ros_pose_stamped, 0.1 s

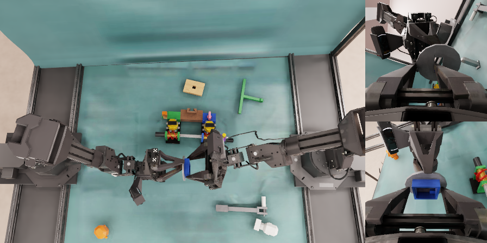R -45 -14 135, -13 88 -45, 95 -2 -32, 56. L -39 13 147, 2 -100 10, -31 -10 -95, 31. Camera -159 -6 1039, 28 2 -96, 1 -100 -1
right_pose: {position: {x: -0.0445, y: -0.0140, z: 0.1349}, orientation: {x: -0.663, y: -0.533, z: -0.265, w: 0.453}}
right_gripper: {position: 0.0563}
left_pose: {position: {x: -0.0388, y: 0.0128, z: 0.1472}, orientation: {x: 0.112, y: -0.662, z: 0.733, w: 0.109}}
left_gripper: {position: 0.0307}

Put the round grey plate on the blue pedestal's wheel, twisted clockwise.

right_pose: {position: {x: -0.0445, y: -0.0142, z: 0.1326}, orientation: {x: -0.665, y: -0.534, z: -0.263, w: 0.451}}
right_gripper: {position: 0.0522}
left_pose: {position: {x: -0.0390, y: 0.0128, z: 0.1474}, orientation: {x: 0.113, y: -0.662, z: 0.733, w: 0.110}}
left_gripper: {position: 0.0102}
